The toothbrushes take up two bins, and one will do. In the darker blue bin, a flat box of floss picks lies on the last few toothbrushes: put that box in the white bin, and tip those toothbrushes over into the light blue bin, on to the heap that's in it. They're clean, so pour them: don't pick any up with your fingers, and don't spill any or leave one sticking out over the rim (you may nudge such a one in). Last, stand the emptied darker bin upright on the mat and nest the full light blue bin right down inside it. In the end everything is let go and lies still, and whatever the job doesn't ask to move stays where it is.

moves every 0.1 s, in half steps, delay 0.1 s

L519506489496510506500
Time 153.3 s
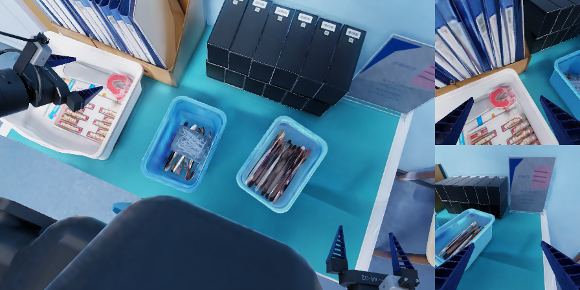C576 R579665243513527595599502486104e547603127 L424668335559558556569500428104e379637233

L539512478493522511500
L565520462491538516500
L581526452488546521500
L595528445490552525500
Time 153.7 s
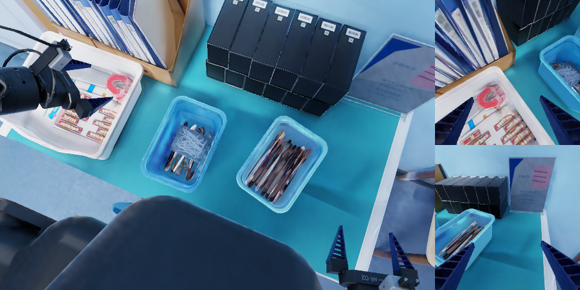C576 R579665243513527595599502486103e547603127 L431671330562565544558501418104e377635237

L604532440492558526500
L603532438495560527500
L598530440499560528500
L593526444501560527500
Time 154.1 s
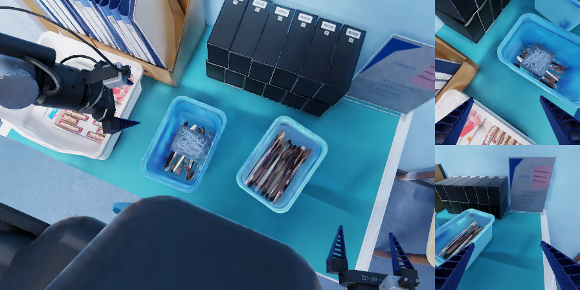C576 R579665243513527595599502486103e547603127 L453678317558581512515503401104e378631257

L587524446501560527500
L575520454501556527500
L566518460502552525500
L551514471502540518500
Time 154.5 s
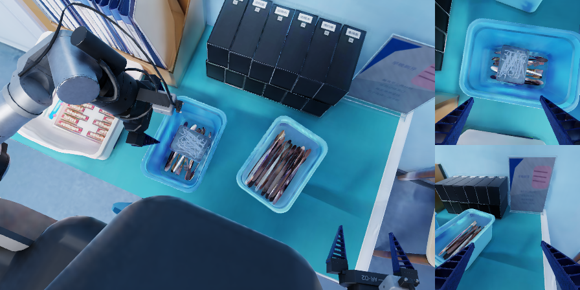C576 R579665243513527595599502486103e547603127 L469683306541591491473503404104e389630276

L537510478501530515500
L518506490501516508500e528488531
L508502497e505486515
hold
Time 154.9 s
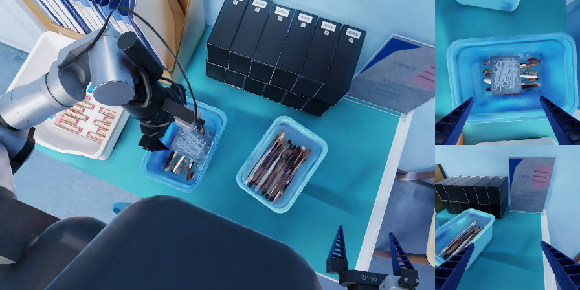C576 R579665243513527595599502486103e547603127 L476685302531594485456500410104e399630285

hold
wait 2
L506516498
L510532499
L516556492
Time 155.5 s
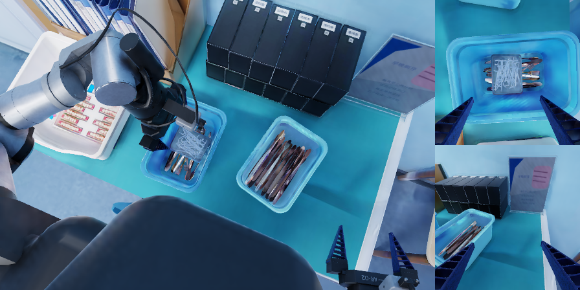C576 R579665243513527595599502486103e547603127 L476687302531594486456501410104e399630285

L518572491498498501500
L516580486
L515580488
L513568489e514518493
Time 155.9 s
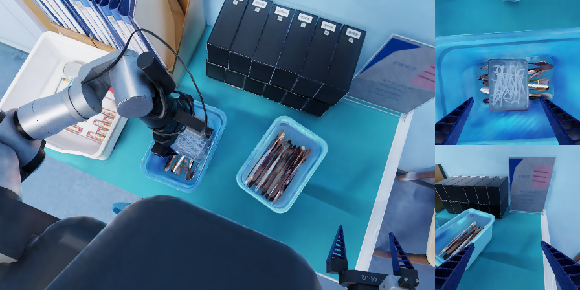C576 R579665243513527595599502486103e547603127 L480702301531594486457501410104e402636282

L511556490e511512496
L507538495
L504524494
L501512497500500500460
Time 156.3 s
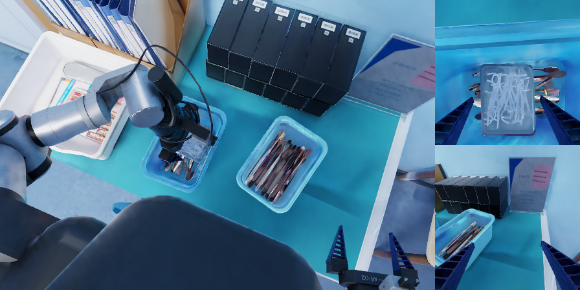C576 R579665243513527595599502486103e547603127 L482712300531594485457500410104e404639281

L501506497500502500460
L502502499500502500473
L501502497500500500486e500494506
L501502497500500500486
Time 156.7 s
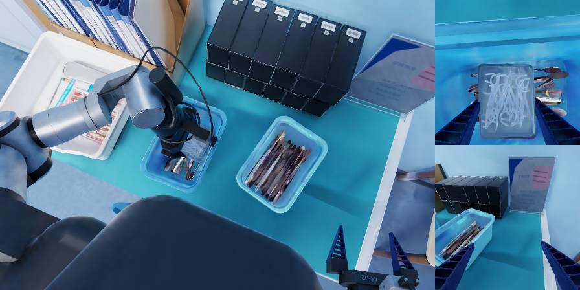C576 R579665243513527595599502486103e547603127 L482713300531594485457500410078e405639281

L499502498500500500486
hold
hold
L496482499
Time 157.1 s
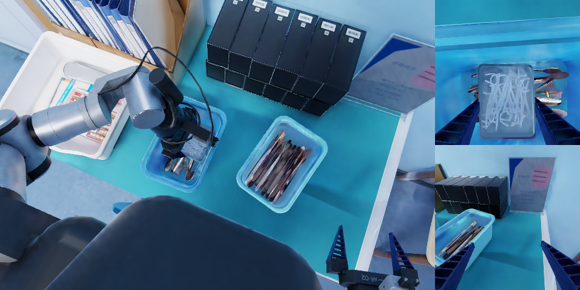C576 R579665243513527595599502486103e547603127 L482713300531594485457500410078e404638281

L492462501
L490434508
L489416512
L478412521502494499490
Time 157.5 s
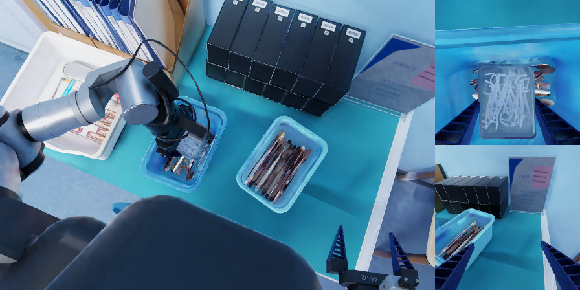C576 R579665243513527595599502486103e547603127 L479704300530594484457499410078e401635283

L464414525501486497490
L444432535501472497490
L429452540501462497490
L414472545499450496490
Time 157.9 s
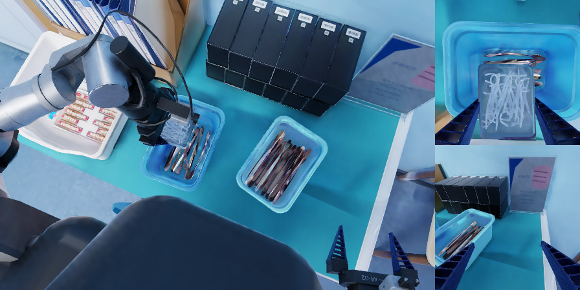C576 R579665243513527595599502486103e547603127 L470689305533594489471499404078e392626282

L403484551499442496490
L393496553499440498490
L393500551497440499490
L390508549497440499490
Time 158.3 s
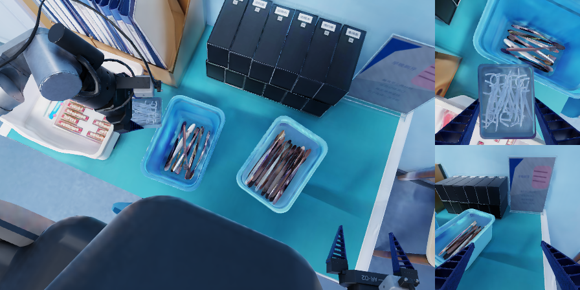C576 R579665243513527595599502486103e547603127 L450686315537593503513498401078e378618272

L391512551497438499490
L390520549497438499490e478504450
L390524549498440501490e487512458
L393534546500438500490
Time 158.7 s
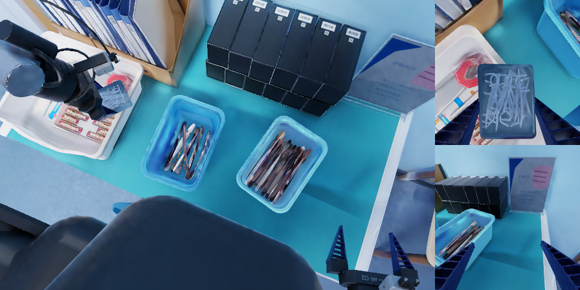C576 R579665243513527595599502486103e547603127 L430689324534593515550496413078e372615262

L393538546501438502490
L403542538501444504490
L415540536503448503490
L437536526503460501490
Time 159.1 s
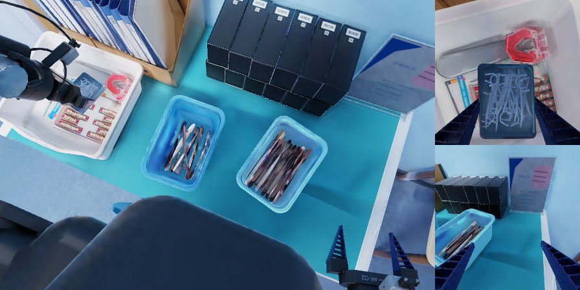C576 R579665243513527595599502486103e547603127 L407698333522594527582498443078e371619256

L452530519501470502490
L479512514503484501490
L498500507
L506498504
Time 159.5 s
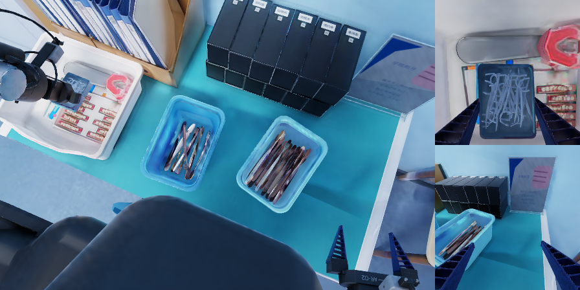C576 R579665243513527595599502486103e547603127 L396704337513594532593500463078e372622255

L504498505
L504496505
L504496505
L503498503
L503498503
hold
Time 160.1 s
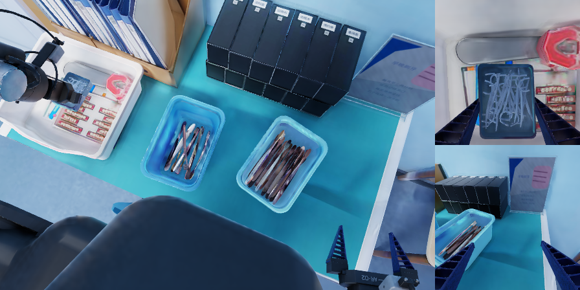C576 R579665243513527595599502486103e547603127 L397704337513594533593500463078e372622255

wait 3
L500512500504500499490
L500526500506502498490
L498542494507500495490
L496548495508500497490
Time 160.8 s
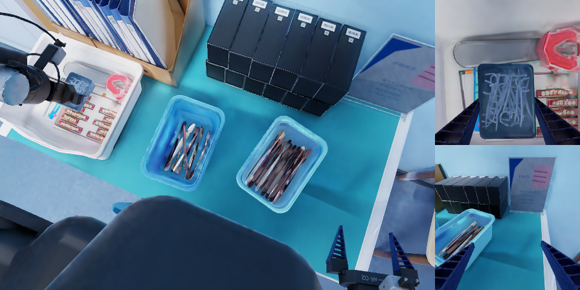C576 R579665243513527595599502486103e547603127 L398706338515592536593500462078e373624254

L495548491506500498490
L496542495506500498490
L494532496
L496520495
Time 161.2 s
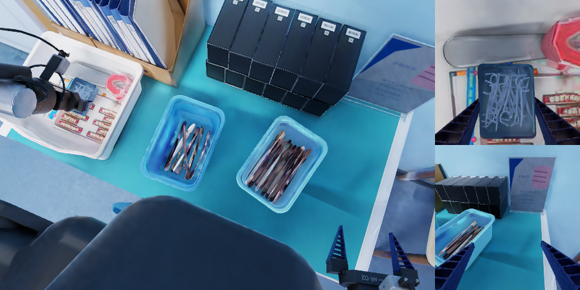C576 R579665243513527595599502486103e547603127 L397715338517590541593500462078e374629250

L497510499500500500527
L497506499500500500527
L497504499500498500519
hold
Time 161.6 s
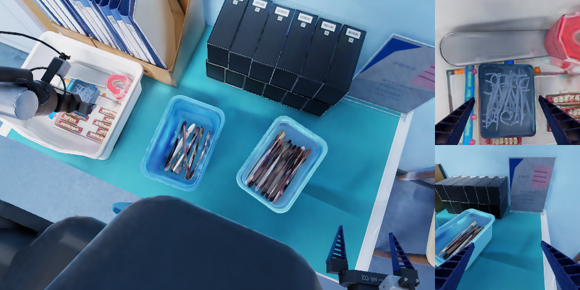C576 R579665243513527595599502486103e547603127 L397717337517590541593500462101e375630250

hold
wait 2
L498484494
L497466492
L507436489499506496500
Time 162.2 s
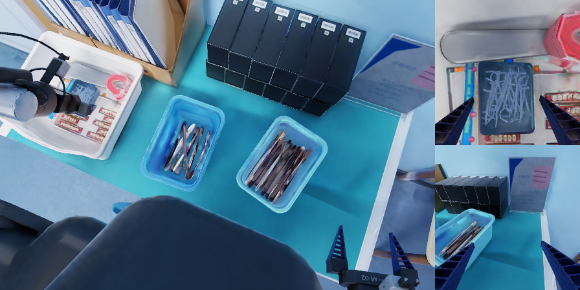C576 R579665243513527595599502486103e547603127 L397716337517590541593499463103e375630249

L518420485499510492500
L536406481499516485500
L554400472497520480500
L567398472496522476494
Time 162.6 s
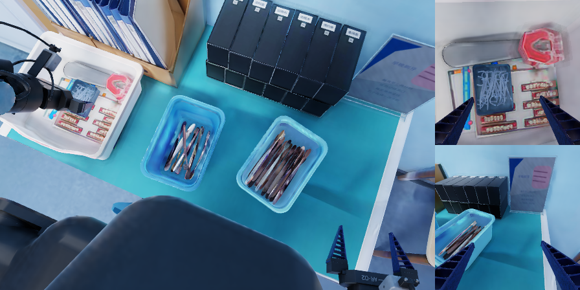C576 R579665243513527595599502486103e547603127 L403698332529588537589490455103e370621247

L578400468493524475494
L584404466490522478493
L587408463487518481500
L594416460483512487494
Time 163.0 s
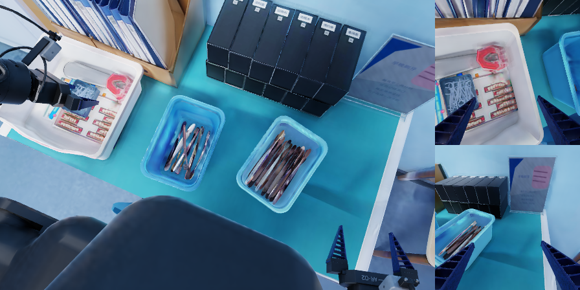C576 R579665243513527595599502486103e547603127 L420678325549583525578471444096e367614248

L598422459480510490495
L603432455475508496493
L604442453473502501495
L598454453472500506493
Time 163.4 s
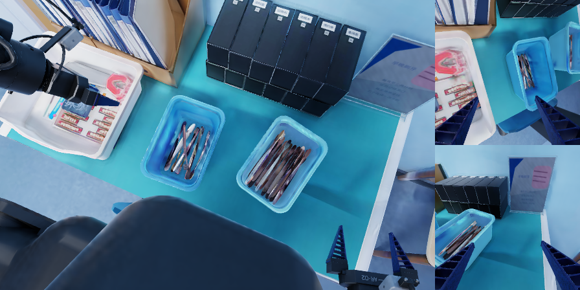C576 R579665243513527595599502486103e547603127 L441663316555583508573456448088e368607258

L588466456474498509495
L574480463479498512494
L563488467481498511500
L558494471481496513495
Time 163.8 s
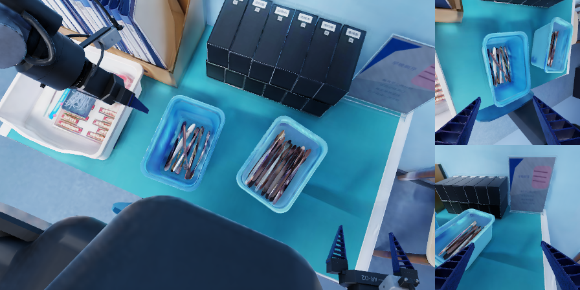C576 R579665243513527595599502486103e547603127 L457657308551586495577452458081e373596272

L555496474484494516500
L564504471485494518494
L571512466485494522495
L580526461489492529491
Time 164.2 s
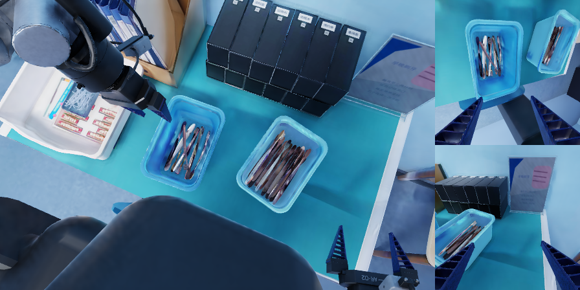C576 R579665243513527595599502486103e547603127 L469657302541590485585457469075e384600286

L586538461494492536493
L580554461510498539490
L573564466522500539493
L554568472537508533491
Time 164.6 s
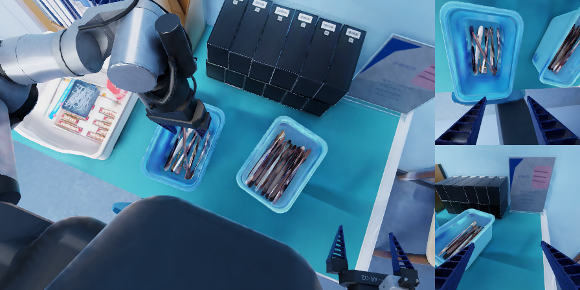C576 R579665243513527595599502486103e547603127 L487668293515598487596483477063e414609301

L541568483549514529494e630486513
L523558488551518524493e612476505
L511548496551520518500
L503534497541518513500
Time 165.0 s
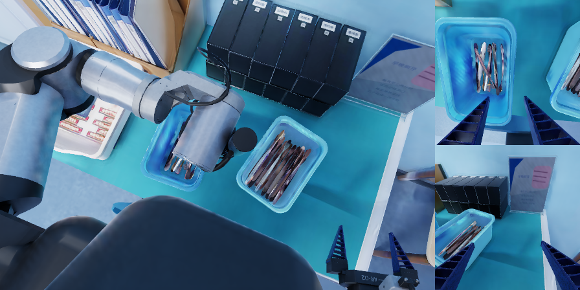C576 R579665243513527595599502486103e547603127 L495680291497598517595508470054e438609304

L502526495531514508500e562486491
L500512500517506505500e535480496
L499502503505504502500
hold
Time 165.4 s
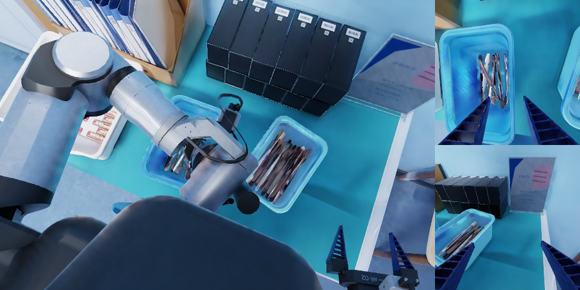C576 R579665243513527595599502486103e547603127 L496685290493592539591522464052e451608302

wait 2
L503514503500500500495
L506526506500500500495
L503544508498500501491e508496499
L499556509500498500493e510496499
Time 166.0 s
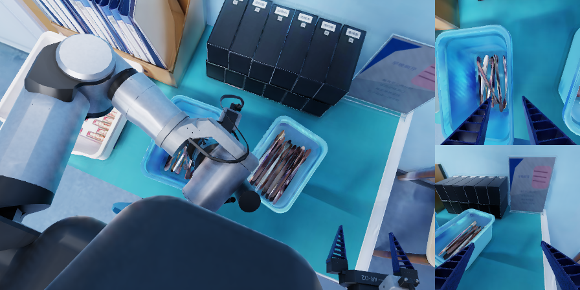C576 R579665243513527595599502486103e547603127 L497689291494592539591522464047e451609302

L494554513503498501491
L492550507501500502494
L491538505498500501493
L494526502498500501495
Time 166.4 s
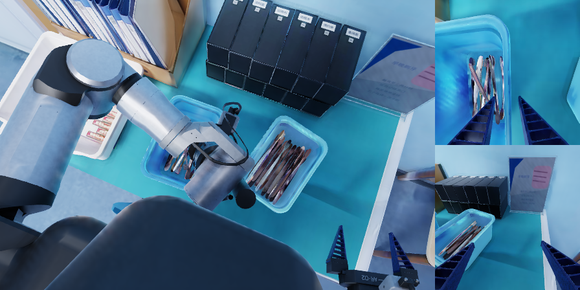C576 R579665243513527595599502486103e547603127 L496699293493592540591522464037e452611301

L496514501500500500465
L498506501500500500467e507490502
L499502498500500500482e509488501
L500500500500500500492
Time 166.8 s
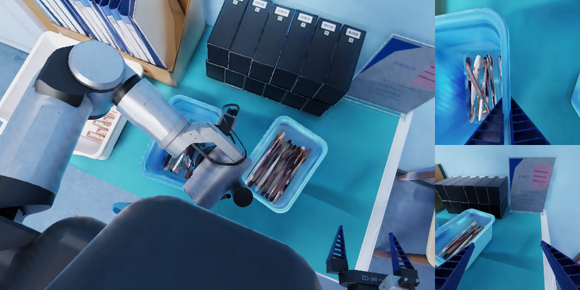C576 R579665243513527595599502486103e547603127 L495702293493592539591522464009e452611301

L499502498500500500492
L499502498500500500492
R506500500498500501500 L500488500
R514500497494502502500 L502476499
R520500497493502505494 L513458500498502501492
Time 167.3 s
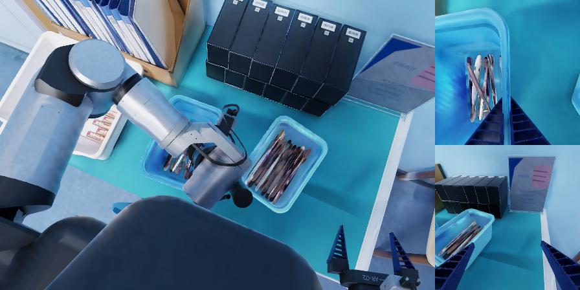C576 R580665243514528595599502485103e548602127 L495701293493592539591522464009e452610301

R521500499493502505494 L522448503497506499492
R527500497491502503491 L539434503499512496492
R531500498489504506494 L549426502499514496492
R535500496487504507491 L568420499498516494492
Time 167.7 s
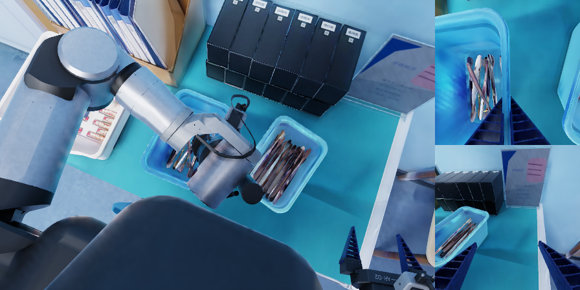C576 R585666242514535593598505483094e554598128 L500690292496593537588521458009e454603302

R537498496486504507493 L578420500497518492492e532442493
R539498497486504507490 L588422497499518490492e536446487
R539500497486502507493 L592426495500516489492
R538502495485504505492 L595436488498512488492
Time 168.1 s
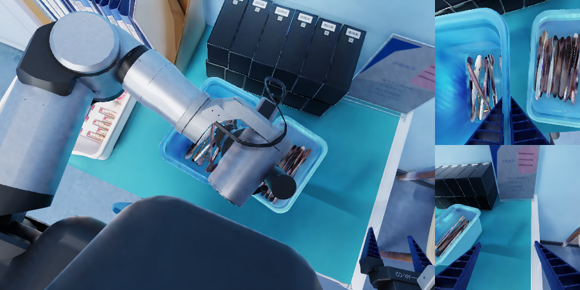C576 R593665242515545588597509479082e563590131 L516675291505594535583516446009e460594300

R536502494487504505495 L597442485495508487492
R528500496489502504494 L585452483493504487492
R528502496491502503500 L574462482494500489492
R522502496492502503495 L559474486495498491492
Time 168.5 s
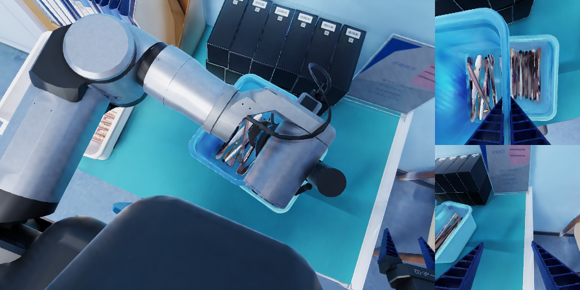C576 R599666241515553584596511476074e570581136 L534664288514594531580507441009e468590296

R520500495492502503500 L550478486495498491492
R512500498 L527488493498500494492
R504500499 L509494497
hold
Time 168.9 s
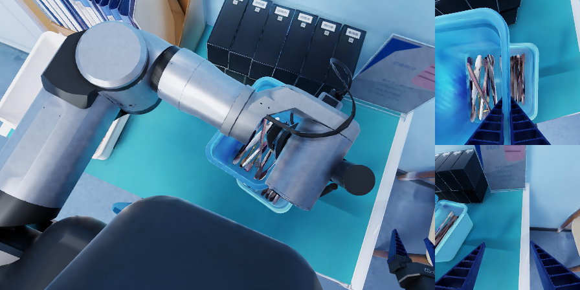C576 R602666241515556581596512474070e573577139 L542661285518594528581502441009e472589294

hold
hold
hold
hold
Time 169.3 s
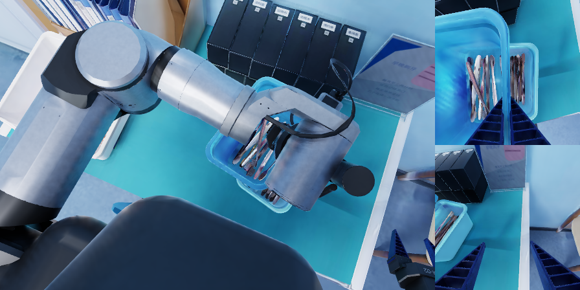C576 R602666240515556581596512474070e573577139 L542661285519594528581502441009e472589294

hold
hold
hold
L516490490495500493492
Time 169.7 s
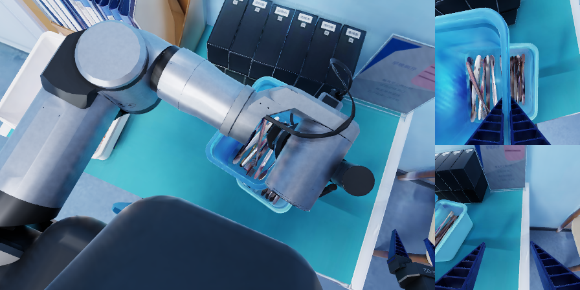C576 R602666240515556581596512474070e573577139 L542661286519594529581502441009e472589294

L529482479491500486492
L542478468484502478492
L551476463481502475492
L562476455476502468492
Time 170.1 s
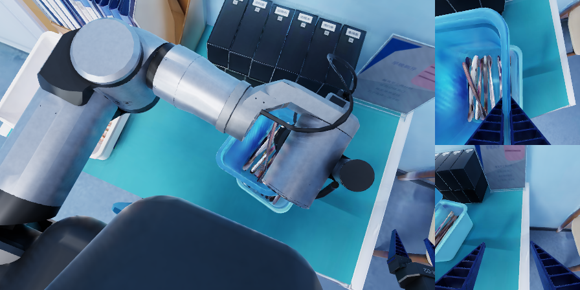C576 R602666240515556581596512474070e573577139 L549657281530593521580488441009e470590295

L572476447472504463492
L571490448470502464492
L571502449468502465492
L559514456468502465492e476582504
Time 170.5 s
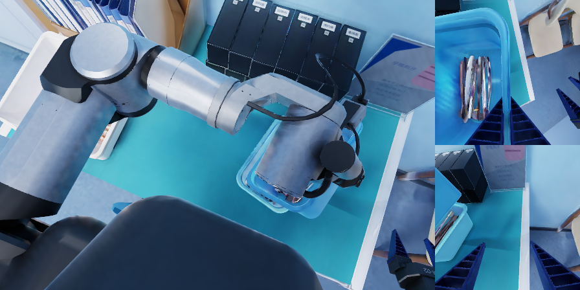C576 R602666240515556581596512474070e573577139 L564654271554584503571456445009e467597297

L549518464470500464492e466592501
L524516477471498466492
L507510485471498466492
L487498505471498466492
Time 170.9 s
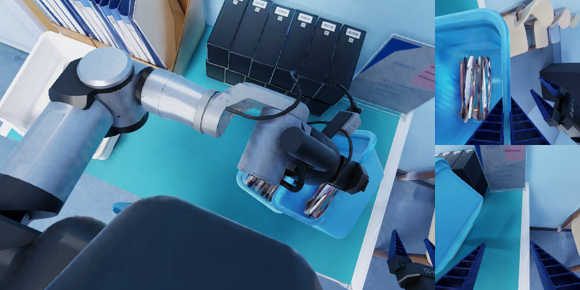C576 R602666240515556581596512474070e573577139 L573656265574566487556429457009e459614297

L475490513473500467492
L469482521476500468492
L467478520477500470492
L468480524478498474492e432536488
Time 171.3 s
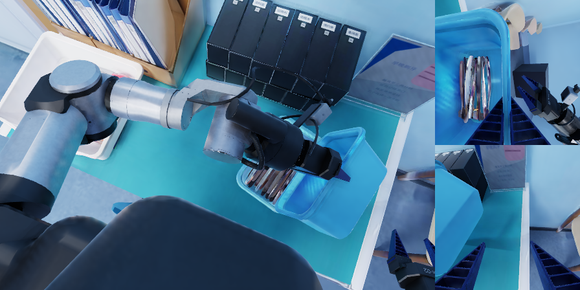C576 R602666240515556581596512474070e573577139 L567654268587543477536411472009e442625298

L470484523481498477492e443536482
L474486522482498479492
L476490523483498481492
L476492523483498481492
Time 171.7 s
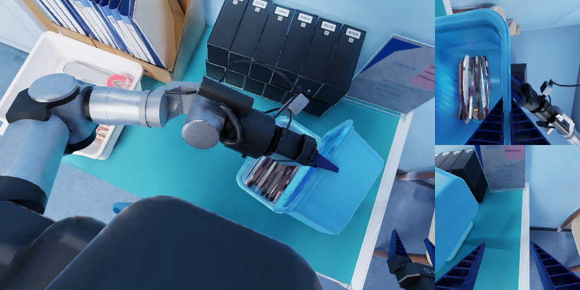C576 R602666240515556581596512474070e573577139 L561650272593525472520404483009e430632294

L476494523483498481492
L474494524482498479492
L473494526481498477492
L469498528479496476492
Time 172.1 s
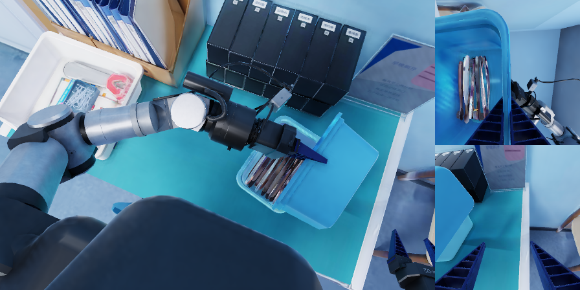C576 R602666240515556581596512474070e573577139 L556649276595510470508401492009e426643285

L466500531479496476492
L466504531477498476492
L466504531478498474492
L469506528479498478492
